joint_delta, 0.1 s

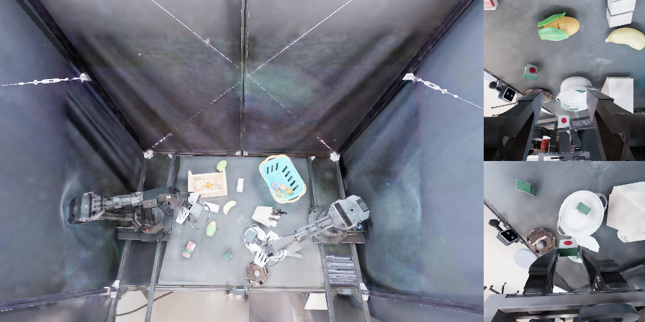R joints 23 6 14 -8 64 59, -144 -103 126, 6 12 -99, 85 -52 -2, 36. L joints 16 -33 45 152 -54 -127, -2 193 197, -24 -52 -82, 91 -42 0, 45. Camera -231 10 1258, 44 -1 -90, 1 -100 1

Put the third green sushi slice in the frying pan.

R509432657488409459464 L500500500500500500499
